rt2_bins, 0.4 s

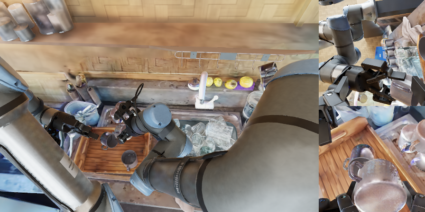R 426 225 150, 20 55 -81, 88 -46 -10, 67. L 375 322 212, -26 -96 -9, 16 5 -99, 88. Camera 70 1 870, 57 10 -82, 11 -99 -5

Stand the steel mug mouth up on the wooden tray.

0 121 134 143 169 105 135 151 132 126 125 128 125 128 1
